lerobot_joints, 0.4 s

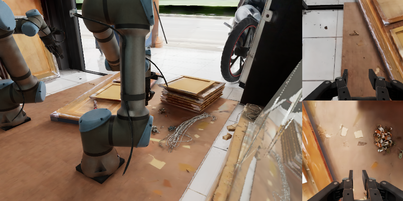R joints -63 -100 -121 -47 91 29, 484 -238 67, 4 1 -100, -4 -100 -1, 23. L joints -51 -66 -124 -60 76 37, 434 436 282, 43 0 -90, 0 -100 0, 49. Camera -442 -845 575, 78 47 -41, 52 -85 0
{"right_j1.pos": -62.7, "right_j2.pos": -100.2, "right_j3.pos": -121.4, "right_j4.pos": -46.9, "right_j5.pos": 90.8, "right_j6.pos": 29.5, "right_grip.pos": 27, "left_j1.pos": -50.8, "left_j2.pos": -66.4, "left_j3.pos": -123.8, "left_j4.pos": -60.4, "left_j5.pos": 76.0, "left_j6.pos": 36.5, "left_grip.pos": 56}

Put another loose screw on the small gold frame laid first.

{"right_j1.pos": -65.0, "right_j2.pos": -94.5, "right_j3.pos": -130.8, "right_j4.pos": -45.5, "right_j5.pos": 91.3, "right_j6.pos": 31.2, "right_grip.pos": 27, "left_j1.pos": -50.8, "left_j2.pos": -66.4, "left_j3.pos": -123.8, "left_j4.pos": -60.4, "left_j5.pos": 76.0, "left_j6.pos": 36.5, "left_grip.pos": 57}
